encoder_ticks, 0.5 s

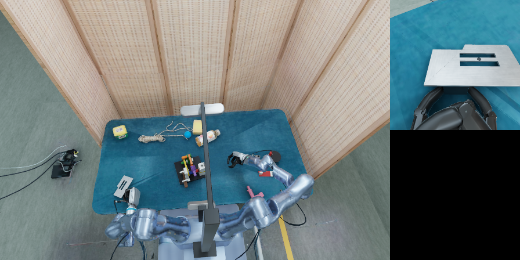R joints 26 -76 55 -96 58 33 249, 379 -193 107, -22 89 -40, 89 2 -46, 27, tips -31 99 111, -51 119 134, -52 87 95, -55 85 65, -70 83 53. L joints -10 -109 27 -45 62 97 70, 270 459 10, 30 59 -75, 89 -46 0, 34, tips 22 99 118, 45 122 139, 38 76 82, 48 74 63, 62 70 51. Camera -181 36 1406, 54 -2 -84, -6 -100 -1
2347,1187,2671,952,2713,2427,4880,27,-31,99,111,-51,119,134,-52,87,95,-55,85,65,-70,83,53,1930,810,2351,1537,2754,3153,2848,34,22,99,118,45,122,139,38,76,82,48,74,63,62,70,51

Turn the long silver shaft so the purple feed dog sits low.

2617,1040,2670,1420,3179,2609,4524,31,-31,99,111,-51,119,133,-52,87,95,-55,85,65,-70,83,53,1930,810,2351,1537,2754,3153,2848,0,22,99,118,45,122,139,38,76,82,48,74,63,62,70,51
